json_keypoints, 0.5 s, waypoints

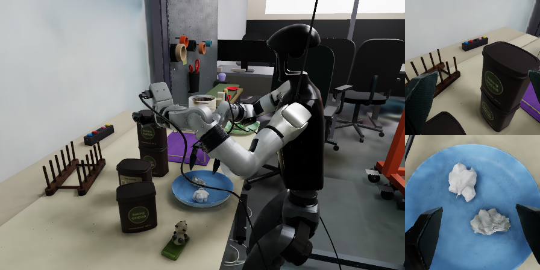R 251 130 71, 6 73 -68, 99 -11 -2, 72. L 396 186 258, 81 -56 -19, -57 -82 2, 85. Camera -10 859 506, 31 -87 -38, -94 -34 0
{"right": {"points": [243.3, 41.5, 152.6, 205.4, 134.5, 72.5, 296.6, 124.6, 70.5]}, "left": {"points": [299.4, 253.5, 280.9, 366.4, 143.1, 259.0, 425.9, 229.2, 257.4]}}

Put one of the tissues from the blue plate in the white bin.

{"right": {"points": [229.5, 57.3, 139.9, 187.8, 149.6, 60.8, 279.5, 144.2, 59.5]}, "left": {"points": [299.4, 253.4, 280.9, 366.4, 143.1, 259.0, 425.9, 229.2, 257.4]}}
